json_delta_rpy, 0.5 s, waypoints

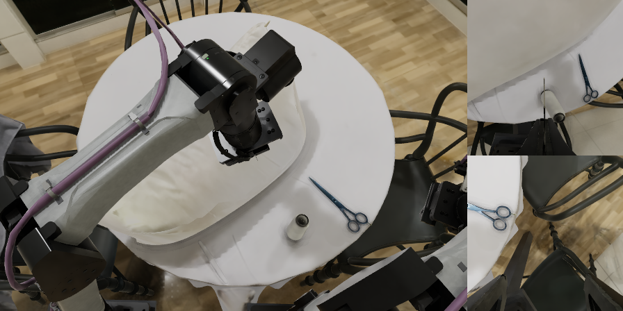R 168 -426 198, 13 -7 -99, -41 -91 1, 57. L 273 -94 253, 16 -21 -96, 34 -90 26, 1. Camera 1 -67 771, 45 1 -89, 2 -100 0

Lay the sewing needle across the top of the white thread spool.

{"right": {"position": {"x": 0.2, "y": 0.2, "z": 0.0}, "grip": 0.65}, "left": {"position": {"x": -80.9, "y": -122.2, "z": -80.8}, "rotation": {"roll": 10.2, "pitch": 8.6, "yaw": 1.3}, "grip": 0.00}}
